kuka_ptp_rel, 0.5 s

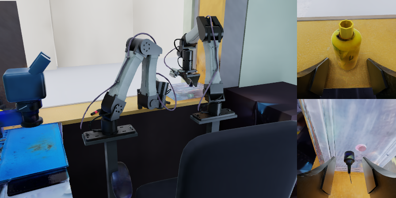R joints -7 103 75 -63 0 -106, 325 -323 71, -2 0 -100, 99 17 -2, 56. L joints -69 123 29 77 -67 -14, 265 -12 19, 99 -2 -11, -2 -100 -3, 80. Camera -935 463 474, 88 -36 -32, -38 -93 -1

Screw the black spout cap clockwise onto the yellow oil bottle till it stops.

R: PTP_REL {A1 0.32, A2 0.15, A3 0.34, A4 -0.44, A5 0.40, A6 0.38}
R: GRIP(0.0)
L: PTP_REL {A1 0.17, A2 -0.36, A3 -0.18, A4 -0.20, A5 0.13, A6 0.02}
L: GRIP(0.0)
